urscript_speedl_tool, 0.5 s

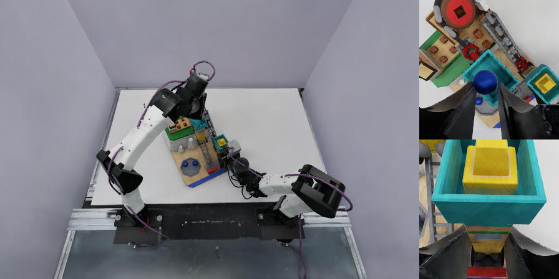R 70 856 438, -45 21 87, 89 -1 46, 31. L -46 649 512, 19 72 67, 96 0 -27, 26. Camera 950, 1 86 51, 100 -1 0

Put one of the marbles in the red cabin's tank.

speedl(in_tool([0.000, 0.000, 0.000, 0.00, 0.00, 0.00]), a=5) # right
rq_move(207) # right
speedl(in_tool([-0.014, 0.000, 0.022, 0.01, 0.01, 0.00]), a=5) # left
rq_move(221) # left
